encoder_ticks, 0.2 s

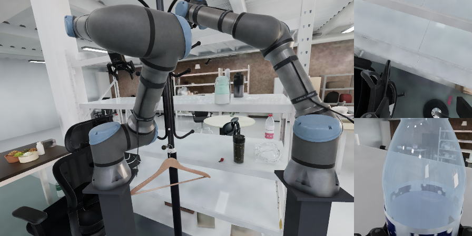R joints -40 -117 -36 -46 63 8, 708 89 948, 89 36 -29, 38 -93 0, 70. L joints -44 -53 -111 -85 70 41, 373 429 622, 48 0 -88, 1 -100 1, 87. Camera -565 -1 588, 97 14 -21, 13 -99 -7
1597,713,1642,1527,2766,2145,70,1543,1446,785,1076,2846,2511,87

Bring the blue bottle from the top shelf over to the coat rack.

1596,712,1647,1517,2774,2146,30,1543,1446,785,1076,2846,2511,87
